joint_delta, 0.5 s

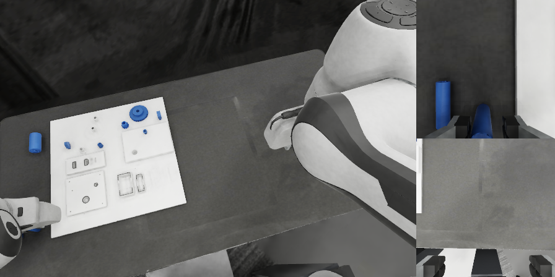R joints 1 -37 -1 -158 -1 119 46, 325 -249 316, -4 -1 -100, -1 -100 1, 78. L joints 27 24 -2 -145 1 169 72, 401 440 38, 0 -1 -100, -5 -100 1, 28. Camera 167 8 790, 41 -12 -90, -30 -95 -1

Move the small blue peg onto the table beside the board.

R500500500500500500500501 L466402490485496418460500
